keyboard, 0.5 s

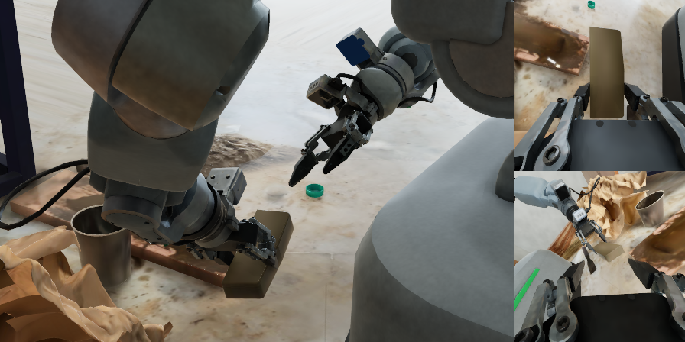R 71 546 1049, -55 35 -76, -52 57 64, 82. L -3 606 924, 38 75 54, 92 -22 -34, 53. Camera 697, 0 46 89, 100 0 0

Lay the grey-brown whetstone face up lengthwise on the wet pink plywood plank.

R> a5 r16 w19 k11 e8 l4 L> d4 r29 w35 i3 q12 l17 x23
